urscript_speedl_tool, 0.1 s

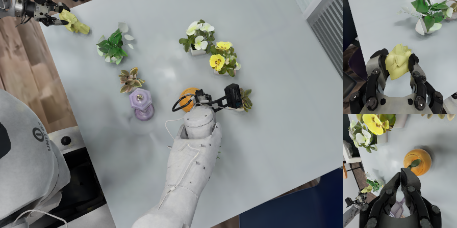R 104 1021 315, 12 77 63, 28 58 -76, 0. L -402 1104 658, 93 36 -4, -4 -1 -100, 37. Camera 1191, 0 97 24, 100 0 0

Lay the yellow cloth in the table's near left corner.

speedl(in_tool([0.017, 0.012, 0.011, 0.00, 0.06, 0.21]), a=5) # right
rq_move(255) # right
speedl(in_tool([-0.031, -0.003, 0.007, 0.00, 0.00, 0.00]), a=5) # left
rq_move(255) # left
